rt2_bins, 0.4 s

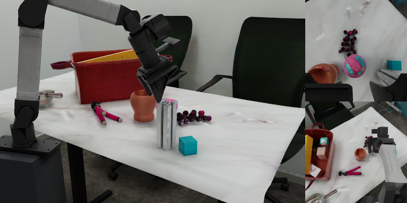R 205 -330 119, 25 -38 -89, -82 -58 2, 74. Camera -736 -593 432, 91 26 -32, 27 -96 -1

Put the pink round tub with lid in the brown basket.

0 128 128 126 129 128 128 0
